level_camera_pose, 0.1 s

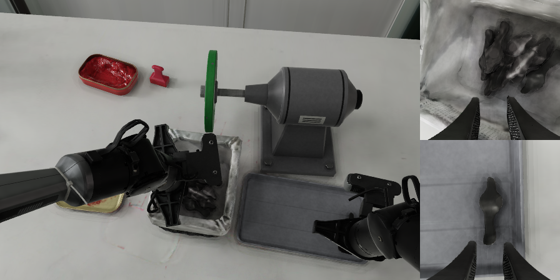R 253 687 218, 7 97 22, 97 -1 -26, 22. L -57 641 321, 15 91 38, 13 36 -92, 24. Camera 724, 0 85 53, 100 0 0
R563672305507597522597499474022 L486660330515591538513536408024

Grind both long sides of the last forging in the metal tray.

R564676306507597523597499474023 L487655331517591539514537408024
